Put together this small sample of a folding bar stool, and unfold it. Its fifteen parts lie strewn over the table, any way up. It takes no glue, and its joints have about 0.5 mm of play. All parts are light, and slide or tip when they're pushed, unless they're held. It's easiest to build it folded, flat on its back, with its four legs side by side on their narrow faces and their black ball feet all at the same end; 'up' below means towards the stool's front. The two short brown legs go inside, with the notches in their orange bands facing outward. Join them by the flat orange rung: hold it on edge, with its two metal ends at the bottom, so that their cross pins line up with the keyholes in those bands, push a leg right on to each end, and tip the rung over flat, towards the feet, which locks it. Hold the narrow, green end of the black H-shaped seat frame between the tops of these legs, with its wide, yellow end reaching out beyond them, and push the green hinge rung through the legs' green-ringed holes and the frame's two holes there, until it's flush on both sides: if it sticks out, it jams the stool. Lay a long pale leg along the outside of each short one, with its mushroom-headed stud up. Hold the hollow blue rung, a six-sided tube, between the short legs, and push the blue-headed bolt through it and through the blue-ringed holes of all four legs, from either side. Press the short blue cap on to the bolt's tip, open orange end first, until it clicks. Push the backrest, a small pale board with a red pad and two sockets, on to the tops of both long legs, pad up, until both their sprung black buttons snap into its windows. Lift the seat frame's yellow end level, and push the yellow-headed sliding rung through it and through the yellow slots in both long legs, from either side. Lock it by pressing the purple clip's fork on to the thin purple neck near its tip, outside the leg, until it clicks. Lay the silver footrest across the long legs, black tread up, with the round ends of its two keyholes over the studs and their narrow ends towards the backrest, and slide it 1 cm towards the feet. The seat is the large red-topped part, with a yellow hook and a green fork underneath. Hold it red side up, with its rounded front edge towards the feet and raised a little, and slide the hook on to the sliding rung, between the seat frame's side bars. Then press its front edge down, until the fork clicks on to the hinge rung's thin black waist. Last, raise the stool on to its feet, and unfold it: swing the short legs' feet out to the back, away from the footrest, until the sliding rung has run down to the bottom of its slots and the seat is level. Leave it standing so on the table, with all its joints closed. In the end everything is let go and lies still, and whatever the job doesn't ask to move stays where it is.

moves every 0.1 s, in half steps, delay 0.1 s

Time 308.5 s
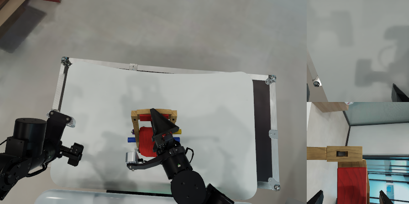C577 R499627274460522589499403523059 L433664259509597524594500467087

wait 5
R503496492
R507496484
R516494467
R523496456
R537494450
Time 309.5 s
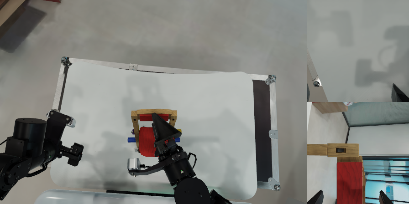C577 R501625270459521589499403523059 L433664259509597524594500467087

R543496451
R534500468
R531504478
R533506480
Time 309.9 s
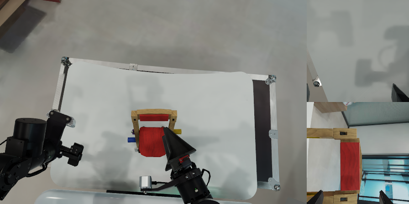C577 R507623262459520589499403522059 L433664259509597524594500467087

R533504482
R525504484
R521506487
R515508491
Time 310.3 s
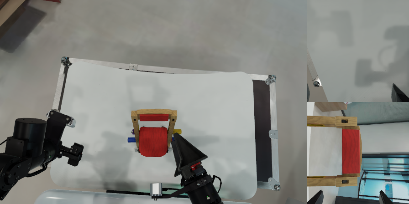C577 R512622259459520589500402522059 L433664259509597524594500467087

R514506493
R514506493
R515506491
R515506491
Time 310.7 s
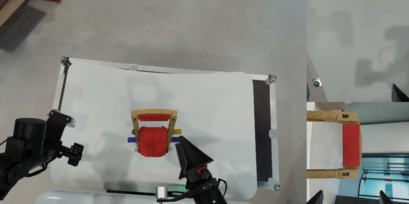C577 R515622257459520589500402522059 L433664259509597524594500467087

R512506493
R506508498
R504508500
R502508500
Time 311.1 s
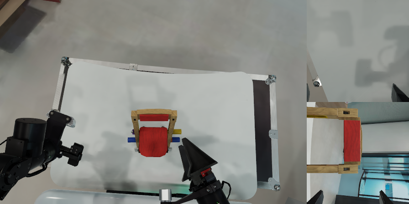C577 R516622256459521589499403522059 L433664259509597524594500467087

R502506500
R502506500
R502504500
R502504500
hold
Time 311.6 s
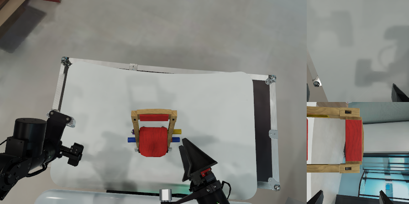C577 R516623256459521589499403523059 L433664259509597524594500467087

hold
hold
hold
hold
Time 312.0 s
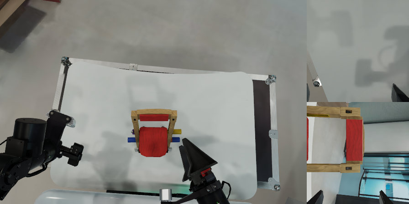C577 R517623256459521589499403523059 L433664259509597524594500467087

hold
hold
hold
hold
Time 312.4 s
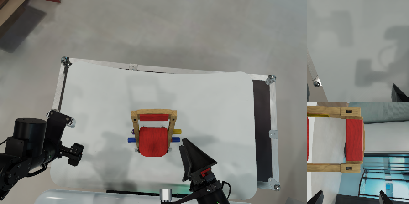C577 R517623256459521589499403523059 L433664259509597524594500467087

hold
hold
hold
hold
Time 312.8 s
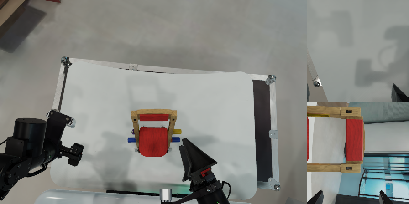C577 R517623256459521589499403523059 L433664259509597524594500467087

done
